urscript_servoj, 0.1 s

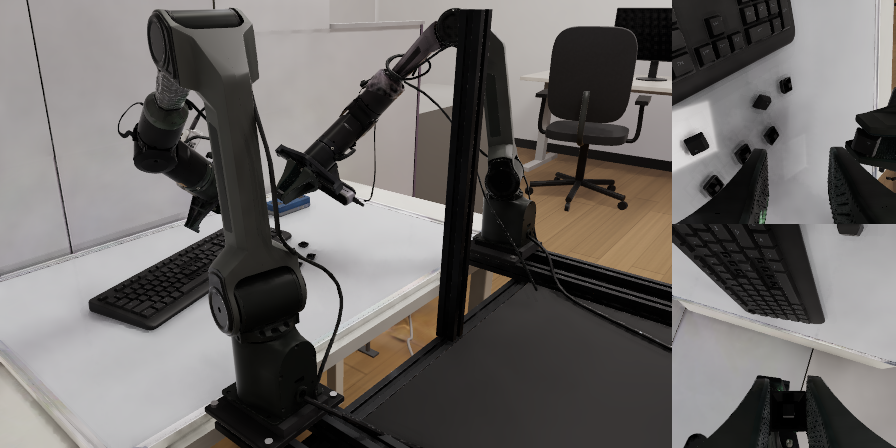R joints 19 103 -51 85 45 32, 312 -31 147, 16 82 -55, -95 -2 -30, 15. L joints -13 99 -54 -72 47 37, 328 70 156, 16 -77 -61, -5 -63 78, 26. Camera -427 667 480, 61 -70 -36, -75 -66 0
servoj([0.3401, 1.7896, -0.8944, 1.4880, 0.7915, 0.5515]) # right
rq_move(216) # right
servoj([-0.2355, 1.7249, -0.9387, -1.2644, 0.8242, 0.6488]) # left
rq_move(189) # left

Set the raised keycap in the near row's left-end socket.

servoj([0.3069, 1.8676, -0.9753, 1.5093, 0.9679, 0.5954]) # right
rq_move(229) # right
servoj([-0.2201, 1.7097, -0.8770, -1.4423, 0.9205, 0.8362]) # left
rq_move(186) # left
